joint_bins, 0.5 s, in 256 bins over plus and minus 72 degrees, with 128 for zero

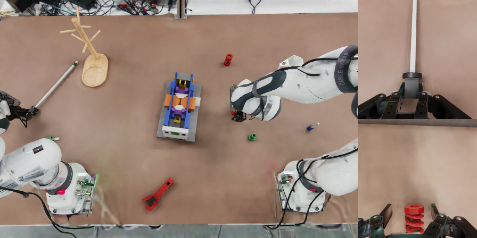R joints 26 13 17 -153 62 173 -104, 320 -260 20, 1 25 -97, 100 -7 0, 70. L joints 32 14 11 -148 -76 150 144, 326 782 23, 40 -23 -89, -49 -87 0, 24. Camera -86 22 1039, 34 0 -94, -1 -100 0

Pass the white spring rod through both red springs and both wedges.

127 129 129 128 129 129 127 167 128 128 128 128 128 128 128 1
